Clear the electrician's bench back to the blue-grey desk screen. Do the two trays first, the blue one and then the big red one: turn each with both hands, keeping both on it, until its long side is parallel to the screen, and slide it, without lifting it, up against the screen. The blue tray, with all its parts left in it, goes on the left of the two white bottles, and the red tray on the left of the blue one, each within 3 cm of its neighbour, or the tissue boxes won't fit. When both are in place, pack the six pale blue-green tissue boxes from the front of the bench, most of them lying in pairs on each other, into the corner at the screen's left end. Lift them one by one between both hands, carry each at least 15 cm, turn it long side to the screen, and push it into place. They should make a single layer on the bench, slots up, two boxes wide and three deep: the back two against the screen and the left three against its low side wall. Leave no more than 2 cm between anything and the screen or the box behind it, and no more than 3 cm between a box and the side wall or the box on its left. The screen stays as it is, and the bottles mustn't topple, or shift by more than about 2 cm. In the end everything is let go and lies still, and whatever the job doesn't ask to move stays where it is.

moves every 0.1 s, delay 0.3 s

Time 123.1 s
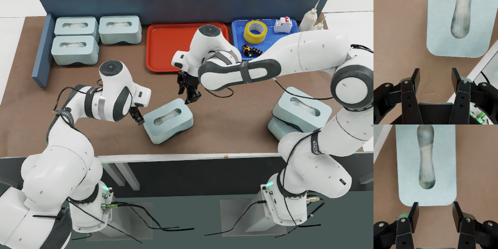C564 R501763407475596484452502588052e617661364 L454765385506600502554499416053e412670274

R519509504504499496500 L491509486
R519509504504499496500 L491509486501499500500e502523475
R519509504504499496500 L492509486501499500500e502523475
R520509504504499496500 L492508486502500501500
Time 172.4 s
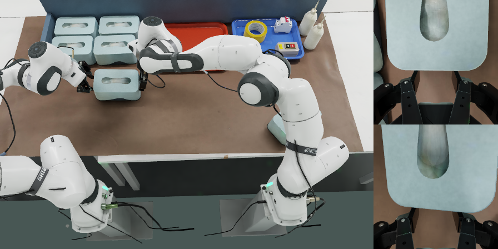C564 R452783436476596483497517599052e565691383 L398780437524594523501523403054e343677319

R478507497499500506500 L528518486498500497500e505495511
R480508497499500506500 L526518486498499497500
R482509497499500505500 L524518486499499497500
R483509497499500505500 L524516487499499497500
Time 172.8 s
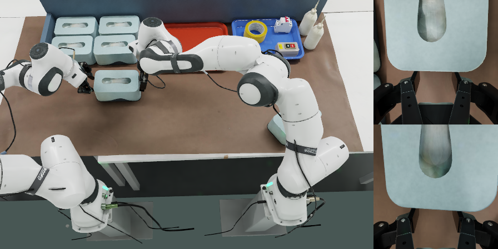C564 R452784437476596483497517599052e565691383 L398782437523595522501523403054e343677321

R484508497499500504500 L525514487499499498500
R484508496499500504500 L525512487498499498500
R484507496498500504500 L525512486498499498500
R484507496498500504500 L525512486498499498500
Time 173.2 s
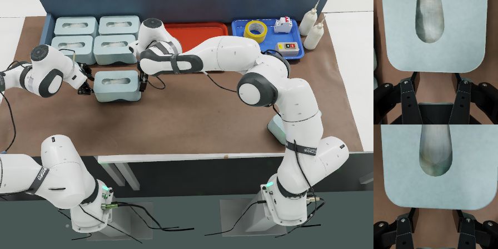C564 R452785437475596484497516599052e565692383 L398784437523595523501523403054e343677321

R484507496498500504500 L525512486498499498500
R484507496498500504500 L525512486498499498500
R484507496498500504500 L525512486498499498500
R484507496498500504500 L525512486498499498500
R487507496498500504500 L514512487497494499500
R490507496498500504500 L503513487497489500500
R491506497499500504500 L488511487495483501500
R493506496500500504500 L475509486494479503500
R491504497503500504500 L469504479492475505500
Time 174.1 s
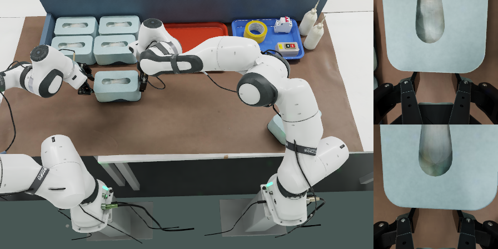C564 R452785437475596484497516599052e565692383 L398784437523595523502523403054e343677321

R491503498506500503500 L467499472490473506500
R491501498509499501500 L479496462488471506506
R492499498511500500500 L491496454486471505506
R495497497509501500500 L505497450485471503508
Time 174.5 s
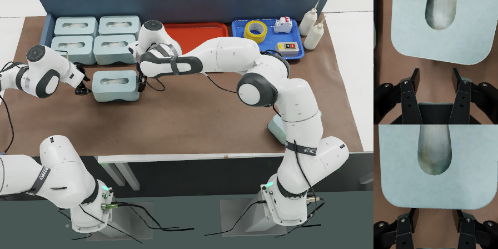C564 R450786437472595487497513599052e564692383 L391783436518595523518520404054e346675318

R498497497506502499500 L513498449485471502500
R503497497503503499500 L520500450485471502505
R505499498501503499500 L525502452486470501500
R509498499500503500500 L530506455487470501505e515492490
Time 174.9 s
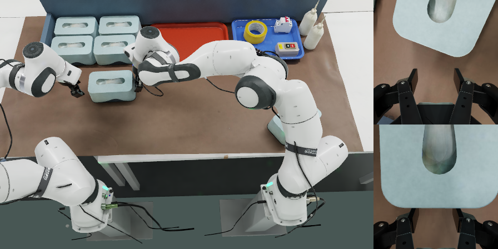C564 R446786438471596497494502600052e563691381 L386777428509598518542512410061e351671309

R512498498 L533509457488470501500e513492494
R520495498499503499500 L535512462490470501500
R527492497499503499500 L537513466491470501500
R533489497498503499500 L537517471493470500505
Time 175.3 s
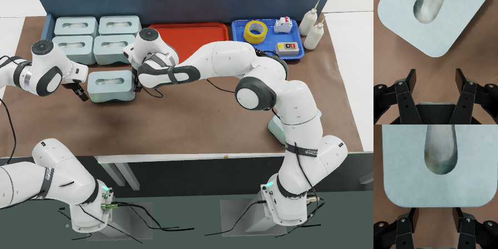C564 R445785438471596499495499600052e563689379 L392774418503600509564505424066e356668305

R537487496498502500500 L535521475493470500505
R535488494497502500500 L534528481494470500507
R530490491497501501500 L535534487495470500500
R520493488496500501500 L535539494495470501500e535475542
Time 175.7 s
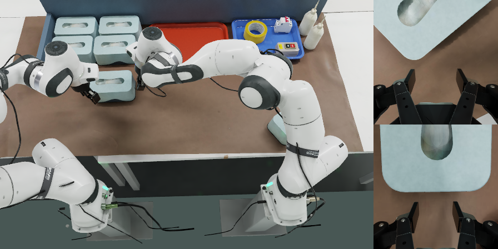C564 R450784439472596501496498600052e565686378 L402773413501600505582502443069e359667305

R512496487496500502500 L534542498495469501500e540474550
R506498487495500502500 L532542503495469501505
R503499489495500503500 L529541507495470501505
R502499490495500503500 L520536516495473502506
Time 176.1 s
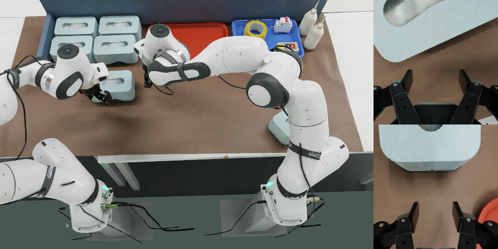C564 R458781440473596503497496600052e570681377 L413777412502600505595500470074e365662311

R501498491495500503500 L512531524496477502500
R502498493496500502500 L504524533497483503500
R502497495 L499519539498488503500
R501498497 L495516543499491503500
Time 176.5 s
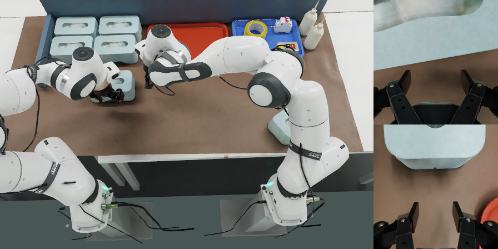C564 R458781439473596502497497600052e570680377 L421783415503600504599497490079e373658321

R500499498 L494515543499494503500
L493515533499495503500
L492516528499496503500e537499529
L492516524500496503500e535500525
